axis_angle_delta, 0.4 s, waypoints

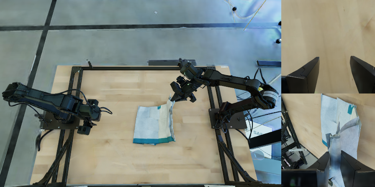R 62 -155 160, -37 66 -66, -6 -72 -69, 12. L -38 279 113, -6 -31 -95, -98 18 0, 39. Camera -298 38 1049, 41 -1 -91, -1 -100 1

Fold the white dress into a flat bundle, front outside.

right position: 0.1 -0.4 -0.2; rotation: 0.96 -0.02 -0.27 0.9; gripper: 0.0
left position: 0.0 0.0 0.0; rotation: 0.84 -0.36 0.40 0.1; gripper: 3.8
